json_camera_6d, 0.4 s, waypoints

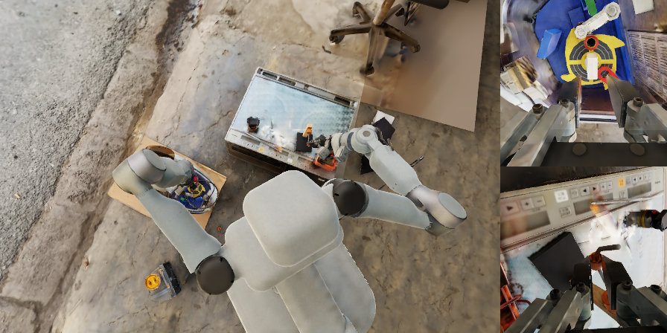R 280 -107 1286, -54 -3 84, -67 -59 -46, 12. L -292 100 1387, 0 27 96, -73 -66 18, 26. Camera 1531, 0 -27 -96
{"right": {"position": [0.280, -0.107, 1.286], "rotation": [-0.507, 0.809, -0.297, -0.668, -0.587, -0.457], "gripper": 0.012}, "left": {"position": [-0.292, 0.100, 1.387], "rotation": [-0.688, 0.699, -0.194, -0.725, -0.664, 0.183], "gripper": 0.026}}

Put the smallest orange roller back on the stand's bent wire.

{"right": {"position": [0.279, -0.108, 1.289], "rotation": [-0.497, 0.857, -0.137, -0.708, -0.492, -0.507], "gripper": 0.008}, "left": {"position": [-0.292, 0.101, 1.387], "rotation": [-0.689, 0.698, -0.195, -0.724, -0.665, 0.183], "gripper": 0.026}}
